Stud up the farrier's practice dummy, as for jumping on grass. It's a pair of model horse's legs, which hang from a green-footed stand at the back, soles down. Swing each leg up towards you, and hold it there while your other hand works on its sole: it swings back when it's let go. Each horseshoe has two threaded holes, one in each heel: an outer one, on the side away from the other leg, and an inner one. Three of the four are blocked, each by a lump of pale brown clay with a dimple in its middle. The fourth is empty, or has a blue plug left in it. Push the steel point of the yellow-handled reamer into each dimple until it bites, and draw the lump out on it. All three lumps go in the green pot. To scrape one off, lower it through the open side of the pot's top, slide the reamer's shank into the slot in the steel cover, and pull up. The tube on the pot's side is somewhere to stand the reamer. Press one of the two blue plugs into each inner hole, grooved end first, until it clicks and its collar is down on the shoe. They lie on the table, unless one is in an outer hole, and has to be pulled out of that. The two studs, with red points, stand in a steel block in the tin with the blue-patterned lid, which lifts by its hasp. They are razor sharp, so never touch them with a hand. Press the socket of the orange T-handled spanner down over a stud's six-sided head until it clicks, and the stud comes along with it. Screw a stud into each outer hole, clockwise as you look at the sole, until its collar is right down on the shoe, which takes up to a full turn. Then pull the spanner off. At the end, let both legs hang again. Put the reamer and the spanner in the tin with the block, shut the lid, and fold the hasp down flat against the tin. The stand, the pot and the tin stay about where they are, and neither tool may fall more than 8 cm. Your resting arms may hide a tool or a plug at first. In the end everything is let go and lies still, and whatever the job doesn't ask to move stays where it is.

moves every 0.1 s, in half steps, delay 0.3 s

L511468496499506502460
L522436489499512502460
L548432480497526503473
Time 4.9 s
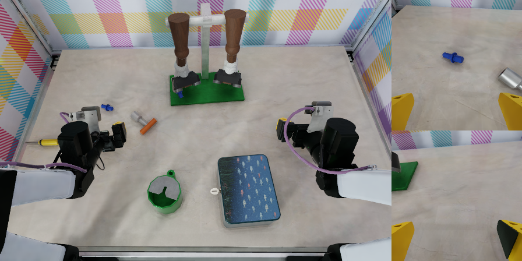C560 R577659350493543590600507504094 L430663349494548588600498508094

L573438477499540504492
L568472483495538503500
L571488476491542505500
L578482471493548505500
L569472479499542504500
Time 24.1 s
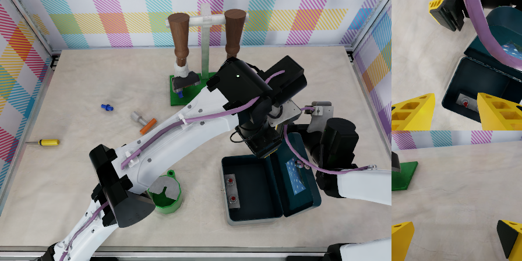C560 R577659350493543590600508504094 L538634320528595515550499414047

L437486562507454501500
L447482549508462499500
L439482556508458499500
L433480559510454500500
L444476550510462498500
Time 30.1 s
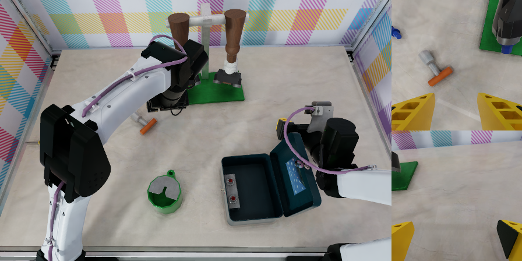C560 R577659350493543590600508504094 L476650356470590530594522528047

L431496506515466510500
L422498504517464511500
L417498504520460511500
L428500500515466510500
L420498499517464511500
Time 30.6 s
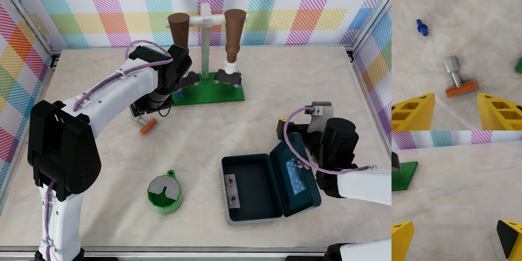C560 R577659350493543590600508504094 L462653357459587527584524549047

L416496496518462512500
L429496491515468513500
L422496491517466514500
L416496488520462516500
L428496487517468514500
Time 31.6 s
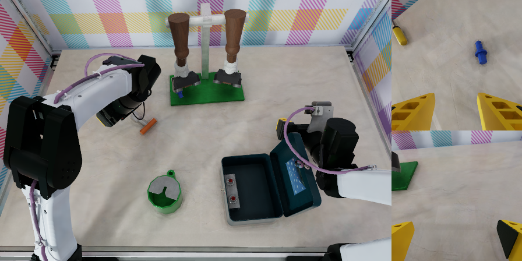C560 R577659350493543590600508504094 L435657354439577518552522583047

L431492474517470517500
L423492468518468520500
L421490464521468522500
L431490467518472520500
L427490463519470521500
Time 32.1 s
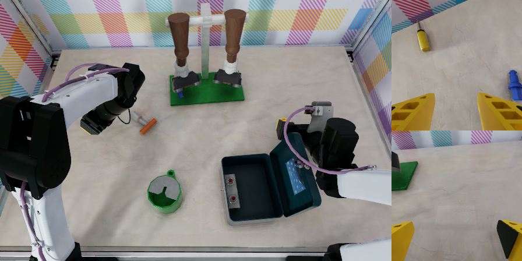C560 R577659350493543590600508504094 L422659350430570511532517593047

L426490460521470522500
L434490461518474522500
L438496468515478520500
L445500478513484516500
L450502479511486514500
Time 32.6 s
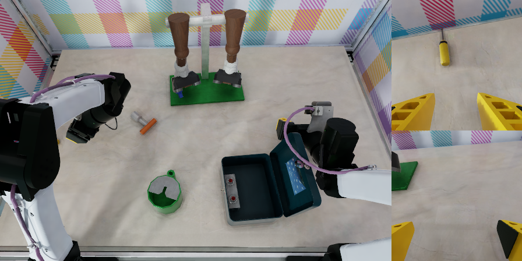C560 R577659350493543590600508504094 L409660343422563504512509599047

L461498484507490514500
L469498490504496511500
L475502493501498508500
L474504491499500507500
L474504491496500507500
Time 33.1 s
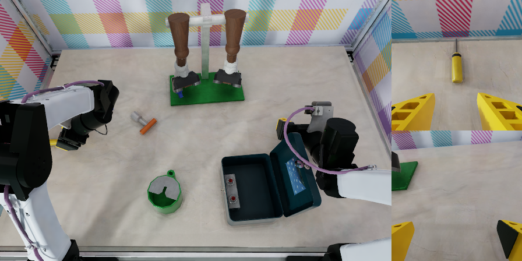C560 R577659350493543590600508504094 L401662339418558500501502600047

L476504491495502506500
L478504492495502506500
L478504492492502506500
L481500492492502506500
L485498490492504506500
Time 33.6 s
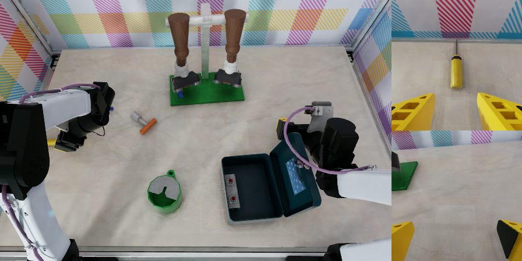C560 R577659350493543590600508504094 L398665339418557500499498600047

L488498490491504508500
L489496488491502508500
L489492491492502506500
L490494490492502506500
L490494490492502506500
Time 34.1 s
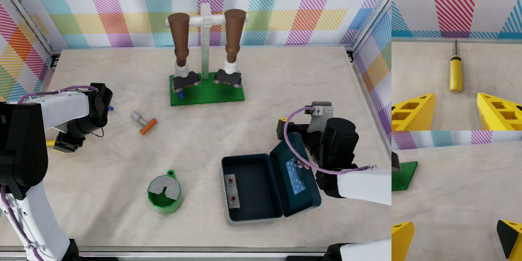C560 R577659350493543590600508504094 L397666339418557501499498600047

L490494490492502506500
L490494490491502505500
L490494490489502507500
L492494488491502505500
L492494488491502505500
L492496488491500505500
L492496488492500504500
L492496488492500504500
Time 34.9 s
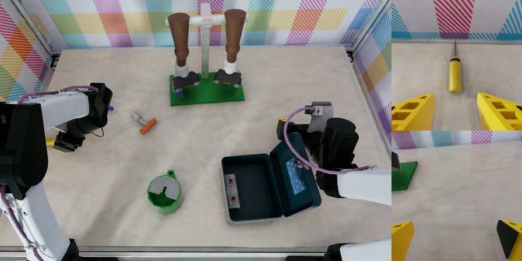C560 R577659350493543590600508504094 L396665340418557501500498600047

L492496488492500504500
L492496488492500504500
L493496489492500504500
L493496489492502504500
L496496489492502504500
L498498490493502502500
L498498490495500503500
L498498490
L498498490
L499498492
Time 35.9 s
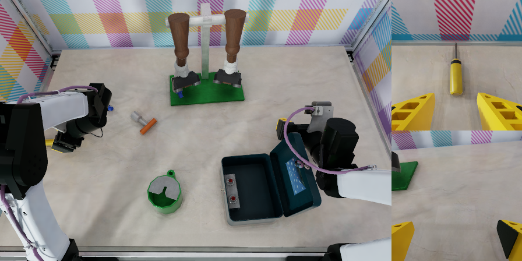C560 R577659350493543590600508504094 L396665339417556500500499600047

L499498492
L485508493
L471518497
L462526500
L464528506
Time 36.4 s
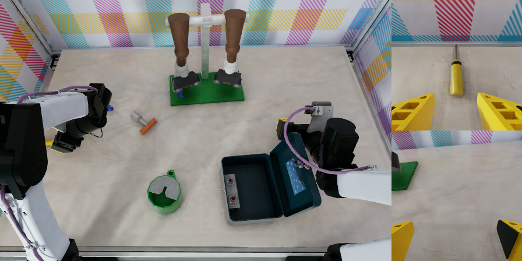C560 R577659350493543590600508504094 L395665339417555500500500600047

L477524512
L484526513
L487526513
L485528509
L486530507
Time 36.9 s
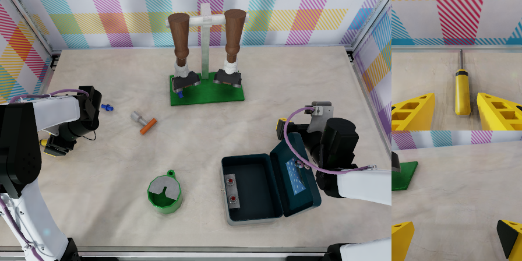C560 R577659350493543590600508504094 L389668338417555498499501600047

L486532507
L488534505
L489534504
L493532502
L496530502
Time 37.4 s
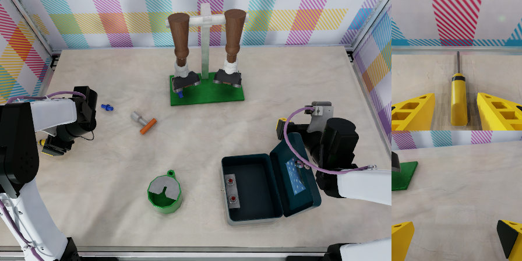C560 R577659350493543590600508504094 L387669339416555500499500600047

L499528502496500499460
L499528502496500499460
L500528500494500501475
L503532500494500495492
L504536501495500493500
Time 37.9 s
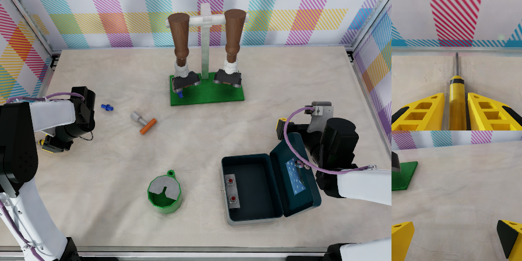C560 R577659350493543590600508504094 L385669339416554500499499600017

L504536501495500493500
L504536501495500493500
L504536501495500493500
L504536501495500493500
L504536501496500492500
L507534501496500489500
L509534502496500489500
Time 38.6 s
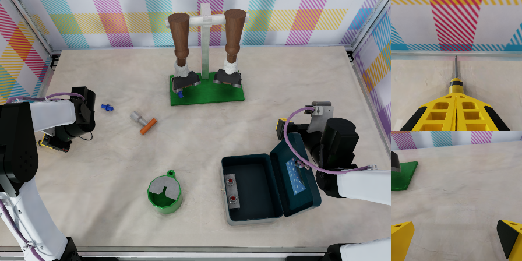C560 R577659350493543590600508504094 L385669339414551500499499600000

L509534502496500489500
L510534500497500487500
L510534500497502487500
L510534500496502486540
L510534500497500487540
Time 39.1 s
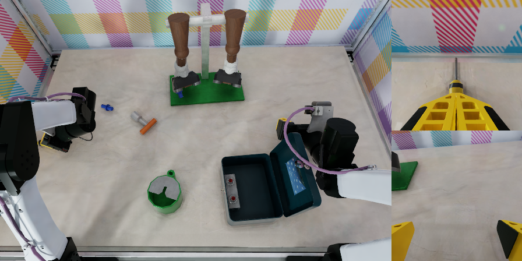C560 R577659350493543590600508504094 L384669339413550499499500600000

L510534500497500487531
L506518502499500492508
L505508504
L503504503
L502504504
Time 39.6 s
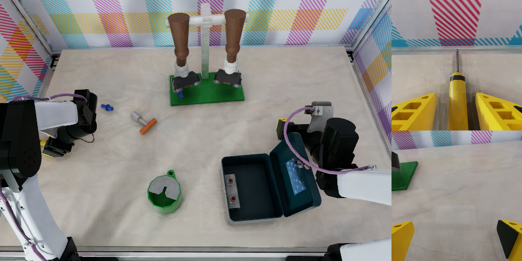C560 R577659350493543590600508504094 L385673339415553498499502600045

L502502504
L502502504
L502502504
L512490504
L523480503
L533468504
L539458506
L545450508
L545446505
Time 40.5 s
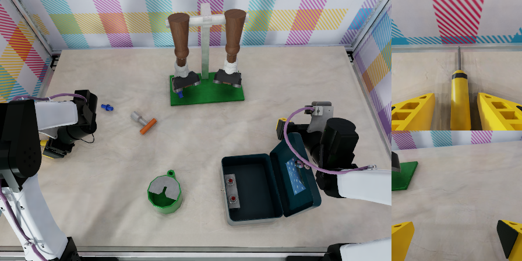C560 R577659350493543590600508504094 L386673338416554497498503600047

L542442503
L540438502506500499500
L530446501507500498500
L520454501507500498500
L513462503508498499500
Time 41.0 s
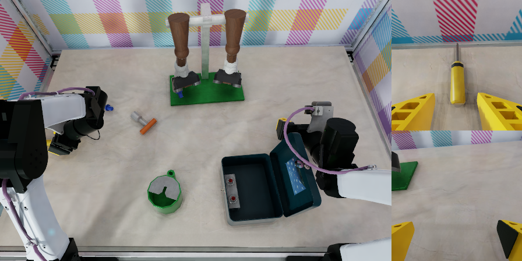C560 R577659350493543590600508504094 L392668339416554497499505600047

L512464504508500499500
L512466507508500499500
L512466507508502499500
L512468507508502499500
L511468509508502499500
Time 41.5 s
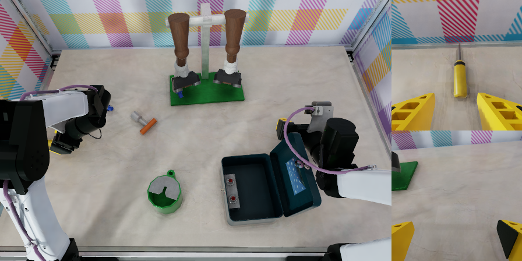C560 R577659350493543590600508504094 L394666338416554496498505600047

L511468509508502499500
L511468509508502499500
L511468509508502499500
L511468509508502499500
L509470508507500498500
L508478506
L504490501
L503500497
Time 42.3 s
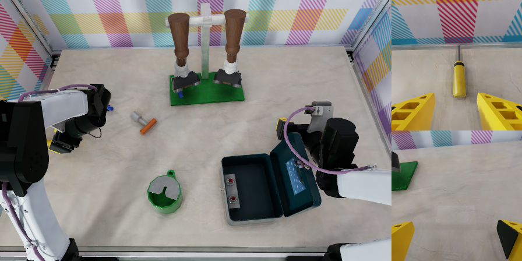C560 R577659350493543590600508504094 L395664338416554497499503600047

L503502497
hold
hold
L520482498
L537464499
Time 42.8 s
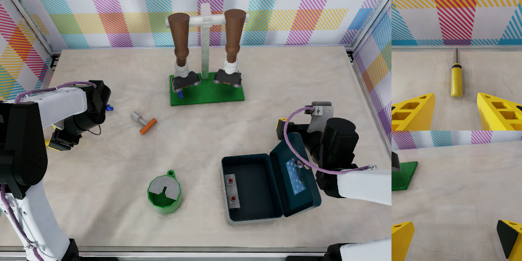C560 R577659350493543590600508504094 L395662339416555498499502600047

L524476499
L502496494
L485512487
L479520488
L476524488
L475528490
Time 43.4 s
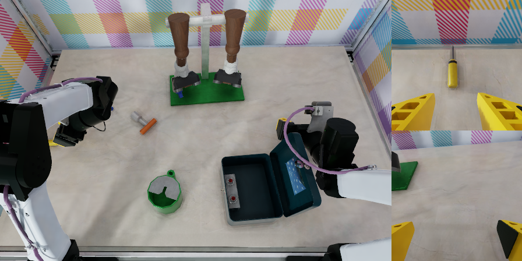C560 R577659350493543590600508504094 L400658341416555500500500600047

L476528491
L478528495
L480526496
L483522496
L487520494
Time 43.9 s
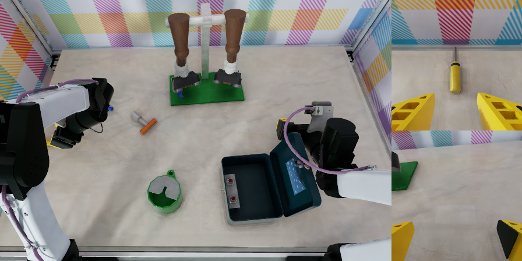C560 R577659350493543590600508504094 L397660340416555499499501600047

L489518494
L489518494
L489518494
L489518494
L489516491
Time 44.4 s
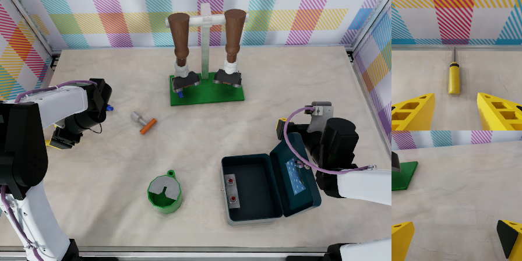C560 R577659350493543590600508504094 L396661340417555499499500600047

L489518491
L489518491
L489516491
L489516491
L489516491
L489516491
L489516491
L489516491
L491514495
L494508498
L497506500
L498506499
L498506499
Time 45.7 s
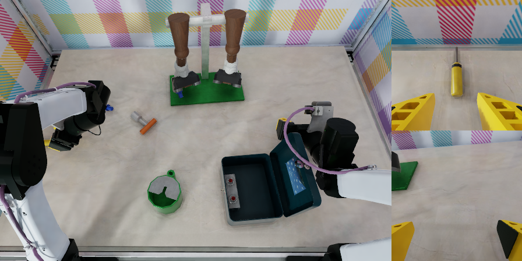C560 R577659350493543590600508504094 L395662339417555498499501600047

L498506499
L498506499
L498506499
L498506499
L498504499
L485518496
L473530496
L464538496
L466536503
L477530509
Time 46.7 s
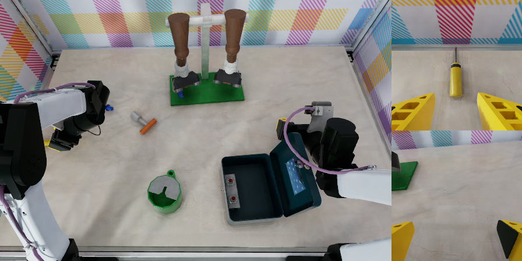C560 R577659350493543590600508504094 L394664339417555498499501600047

L484528510
L485528509
L486530504
L490528502
L492526501
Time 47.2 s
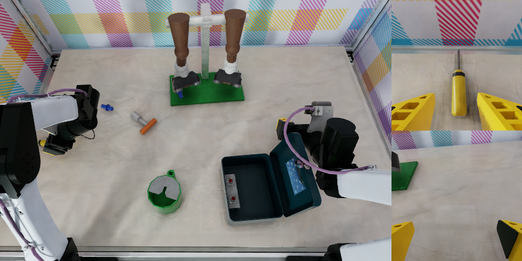C560 R577659350493543590600508504094 L388668338417555498498500600047

L490526502
L487528500
L487530500
L493526499
L497522500
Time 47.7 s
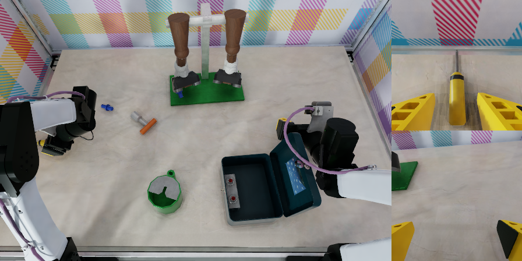C560 R577659350493543590600508504094 L386670339417555499499500600047

L500518500497500500460
L500518500497500500460
L500516500497500500475
L500516500497500500484
L501516498497500500484
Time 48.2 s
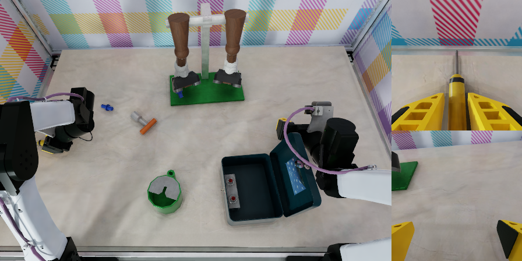C560 R577659350493543590600508504094 L385671339417555499499500600021

L501516498497500500484
L500516497
L501516498
L501516498
L501516498
L501516498
L501516498
L501516498
L501516498
L501516498
L501516498
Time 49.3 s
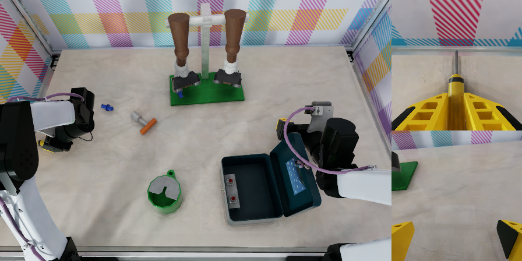C560 R577659350493543590600508504094 L385671339416555499499500600017

L501516498
L504516498497500497516
L503516497497500497516
L503516497497500497513
L503506500
hold
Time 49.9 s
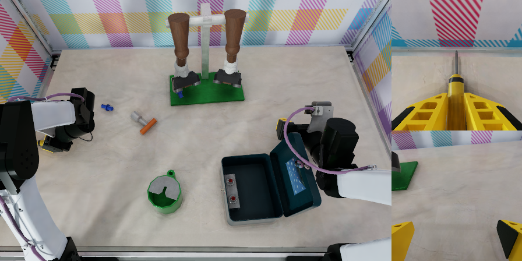C560 R577659350493543590600508504094 L385672339416554499499501600024

hold
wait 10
L502502501501500498469
L502502501501500498469
L501500498498500499484
L501500498498500499484
